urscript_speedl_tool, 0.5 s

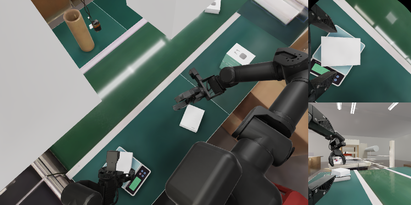R 79 876 300, -90 0 -44, 0 100 0, 108. L -161 985 27, 4 94 33, 100 -1 -8, 108. Camera 1075, 0 94 34, 100 0 0

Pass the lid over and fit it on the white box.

speedl(in_tool([0.000, 0.000, 0.000, 0.00, 0.00, 0.00]), a=5) # right
rq_move(0) # right
speedl(in_tool([-0.001, -0.010, -0.054, 0.00, 0.00, 0.00]), a=5) # left
rq_move(0) # left
